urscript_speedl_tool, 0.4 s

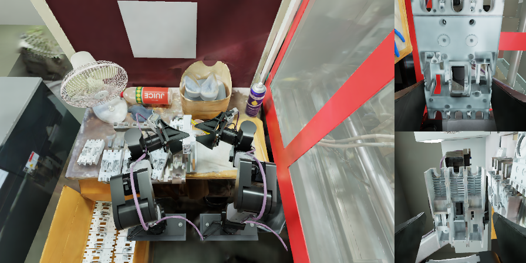R 21 716 398, -90 2 43, -1 100 -8, 86. L -27 713 363, 90 0 43, -1 -100 3, 73. Camera 921, 2 87 49, 100 -2 0

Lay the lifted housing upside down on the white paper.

speedl(in_tool([-0.017, 0.002, 0.033, -0.01, -0.01, -0.01]), a=5) # right
rq_move(1) # right
speedl(in_tool([0.000, 0.000, 0.000, 0.00, 0.00, 0.00]), a=5) # left
rq_move(163) # left
